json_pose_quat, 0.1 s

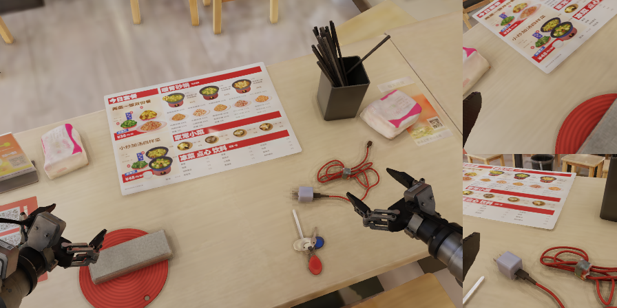R 416 -341 146, 92 23 -30, 24 -97 -1, 100. L 514 187 154, 65 -50 -57, -68 -72 -15, 100. Camera 62 59 959, 51 -18 -84, -33 -94 0
{"right": {"position": [0.416, -0.341, 0.146], "rotation": [0.076, -0.801, -0.095, -0.586], "gripper": 0.100}, "left": {"position": [0.514, 0.187, 0.154], "rotation": [0.110, 0.810, -0.358, 0.452], "gripper": 0.100}}

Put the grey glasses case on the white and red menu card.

{"left": {"position": [0.512, 0.186, 0.151], "rotation": [0.118, 0.801, -0.424, 0.406]}}
